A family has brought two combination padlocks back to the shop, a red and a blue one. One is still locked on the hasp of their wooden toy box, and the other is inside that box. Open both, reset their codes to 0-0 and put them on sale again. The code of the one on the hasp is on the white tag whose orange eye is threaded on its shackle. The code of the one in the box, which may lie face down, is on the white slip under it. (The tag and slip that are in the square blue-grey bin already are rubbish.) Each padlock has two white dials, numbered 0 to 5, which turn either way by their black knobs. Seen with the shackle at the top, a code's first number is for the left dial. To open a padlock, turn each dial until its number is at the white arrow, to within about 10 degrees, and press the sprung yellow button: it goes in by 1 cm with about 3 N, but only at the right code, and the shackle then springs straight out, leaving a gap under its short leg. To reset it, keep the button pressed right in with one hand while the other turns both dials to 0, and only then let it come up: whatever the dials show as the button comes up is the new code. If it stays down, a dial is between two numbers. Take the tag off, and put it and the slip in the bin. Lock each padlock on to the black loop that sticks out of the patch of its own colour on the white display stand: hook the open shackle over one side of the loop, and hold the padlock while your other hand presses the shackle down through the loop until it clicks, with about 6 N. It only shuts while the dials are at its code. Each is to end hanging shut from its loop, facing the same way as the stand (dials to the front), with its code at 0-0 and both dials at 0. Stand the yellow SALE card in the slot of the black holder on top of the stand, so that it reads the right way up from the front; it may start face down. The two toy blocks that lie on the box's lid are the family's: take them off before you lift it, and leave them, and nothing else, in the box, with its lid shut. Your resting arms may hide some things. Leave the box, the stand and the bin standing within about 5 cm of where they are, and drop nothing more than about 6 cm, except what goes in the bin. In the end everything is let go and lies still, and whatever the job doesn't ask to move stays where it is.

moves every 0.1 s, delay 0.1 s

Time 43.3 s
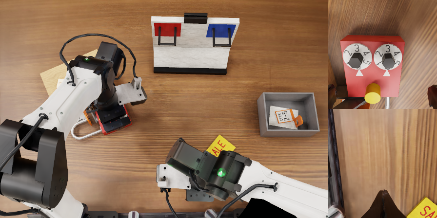C571 R513709272477597503502497600000 L464710319505600499542497409087

R505492514511502499500 L488499503503500505500
R505492514511502499500 L488499503503500505500
R506492515511502499500 L488499503503499505500
R506492515510502500500 L490498503503499504500
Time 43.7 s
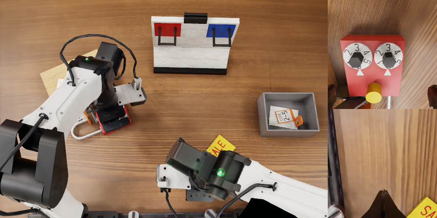C571 R513708273477597504502496600000 L463711319503600499541498409087

R505493513509502499500 L493497503502499502500
R505497509507501498500 L496496502
R504499507505501498500 L499497501
R502499505 L500498501
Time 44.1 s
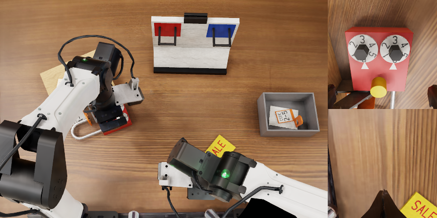C571 R514707275477597511504489599000 L461710319501600501542500409087

R501500502
hold
hold
hold
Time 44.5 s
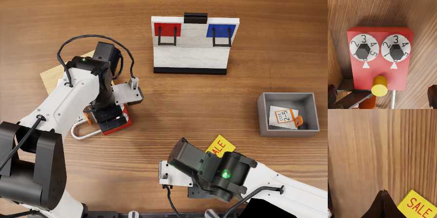C571 R514707276478597513504488599000 L461710319501600501542501409087

hold
L500506500
L499513500500501500500
L498521498
L497525496498502501500
L497524495497502501500
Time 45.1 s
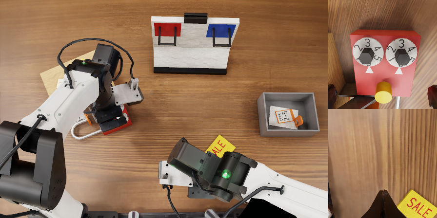C571 R514707276478597513504488599000 L461714321502600505541504409087

L498524494496502501500
L498523495495501501500
L499521495495500501500
L499520495496500501500
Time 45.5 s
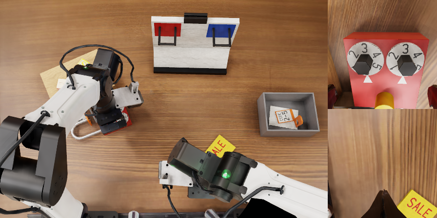C571 R514707276478597513504488599000 L461718321501600505540504408087

L499518495496500501500
L499518494496500501500
L499518494496500501500
L499517494496500501500
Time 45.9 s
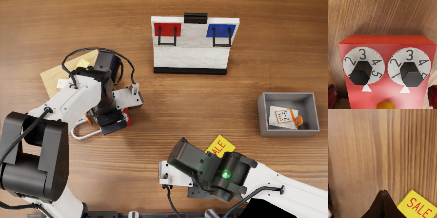C571 R514707276478597513504488599000 L461721321502600505540504408087

L499514494496500501500
L499512494496500501500
L499510495496500501500
L499510495496500501500
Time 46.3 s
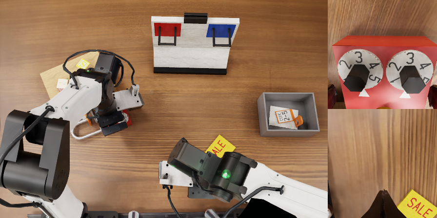C571 R515707276478597513504488599000 L461722321501600504540503408087

L499510495496500501500
L499508496497500501500
L499504498
L500502499
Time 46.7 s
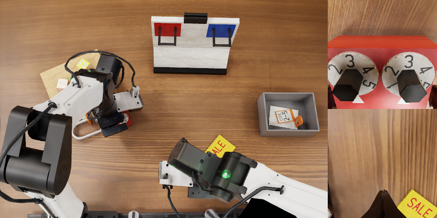C571 R515707276478597513504488599000 L461724320501600502540501408087

hold
hold
hold
hold
L500500500500500500477
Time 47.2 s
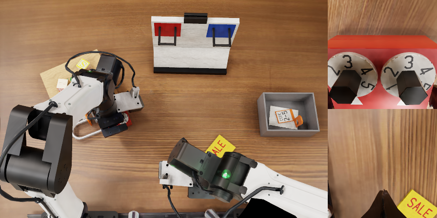C571 R515707276478597513504488599000 L460725320501600501540501408087

L500500500500500500477
L501500499500500500488
L500500499500500500489
L500500499500500499489
L504497494
L508493488502500499490
L512494480
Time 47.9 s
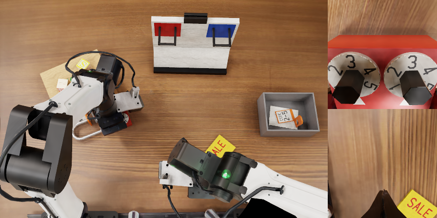C571 R515707276478597513504488599000 L460724320501600503540502408077

L515494474
L516494475
L515494478
L511496486501498499490
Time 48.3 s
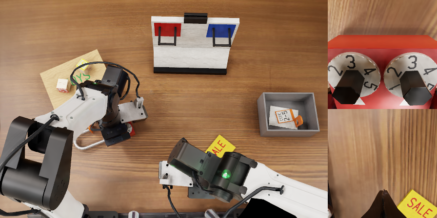C571 R515707276478597513504488599000 L464725310500600501539501408077

L507499492500498499490
L501496497501499498490
L496494497503500498490
L492495496503500498490
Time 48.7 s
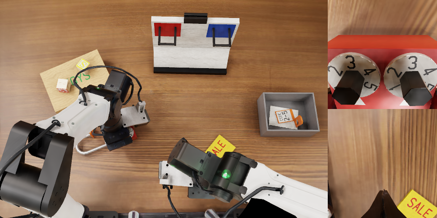C571 R515707276478597513504488599000 L464725309500600502540502408077

L490495496
L492498498500500499490
L495501498
L500488501502501499490
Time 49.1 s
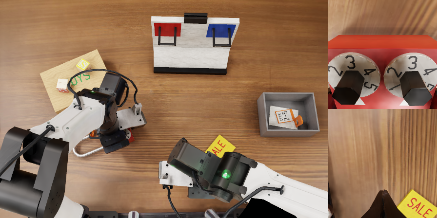C571 R515707276478597513504488599000 L463724307501600502541501409077

L502475503504501499490
L505463498505501498490
L510452500508501497490
L517463494508500497490
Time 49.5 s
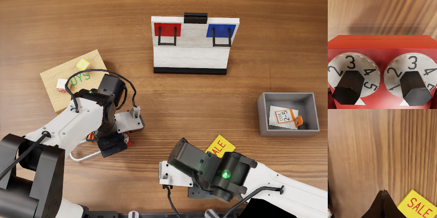C571 R515707276478597513504488599000 L462718302500600498540499408077

L524479488507500497490
L524491481505499497490
L522499474502497498490
L521501476502497498490
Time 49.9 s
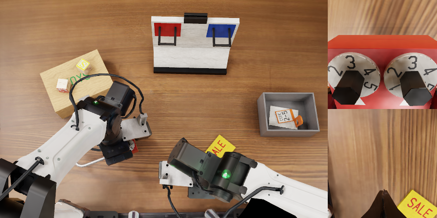C571 R515707276478597513504488599000 L468716295500600500537500407077

L521500482504496497490
L516497491504496497490
L510500498504496497490
L507504502503497498490
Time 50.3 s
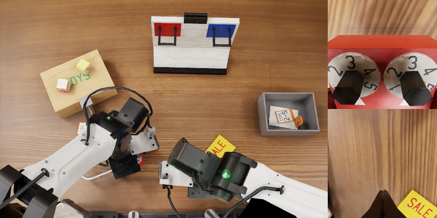C571 R515707276478597513504488599000 L472719290500600500539500408077

L505506501
L505507500
L504507500
L504504500
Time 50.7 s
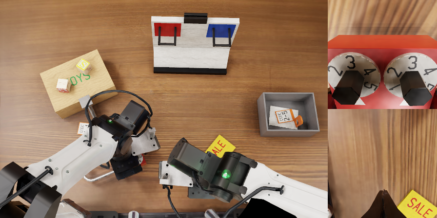C571 R515707276478597513504488599000 L472722289500600501540501408077

L504504501
L505504502
L505505502
L504503501
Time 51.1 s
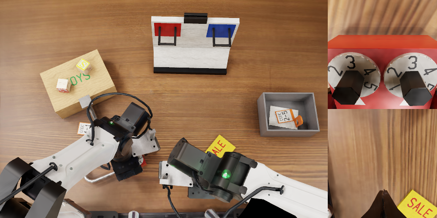C571 R515707276478597513504488599000 L472724289500600501540501409077

L504500502
L504499501
L504499501
L504499501
L504499501
L504499501
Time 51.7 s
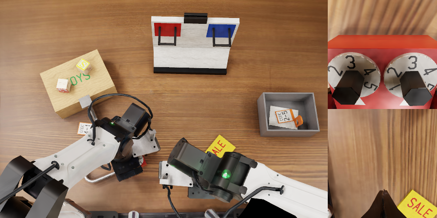C571 R515707276478597513504488599000 L472725289500600501540501409077

L504499501
L503499501
L503499501
L503499501
L503499501
L503499501
L503499501
L503499501500500499516
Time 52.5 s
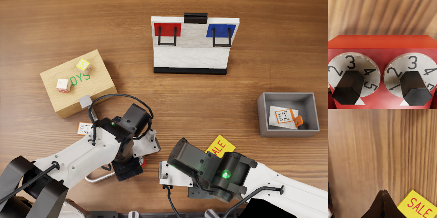C571 R515707276478597513504488599000 L472725289500600501540501408077

L503499501500500499516
L502499500499500499511
hold
hold
